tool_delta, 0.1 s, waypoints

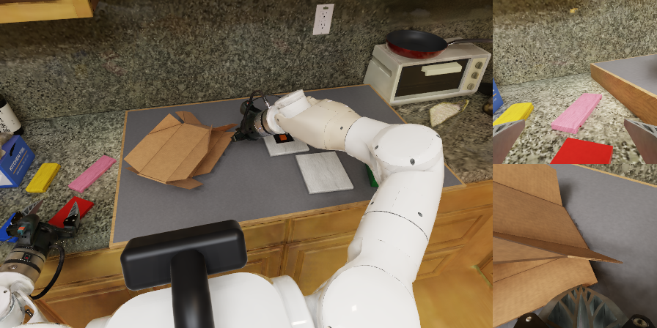R -30 644 802, -54 64 54, 71 1 70, 0. L -491 648 517, -3 8 100, 99 12 2, 84. Camera 735, 0 69 72, 100 0 0

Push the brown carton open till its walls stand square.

R527494538502501498500 L509522499481507518500
